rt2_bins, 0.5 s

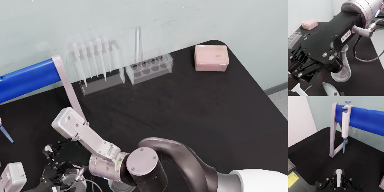R 487 198 209, 59 73 -35, 75 -65 -10, 7. L 422 185 113, 17 -84 -51, -98 -20 -1, 7. Camera 183 73 796, 53 -18 -83, -32 -95 0

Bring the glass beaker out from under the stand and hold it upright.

0 130 130 104 128 135 129 255 128 128 128 128 128 128 255
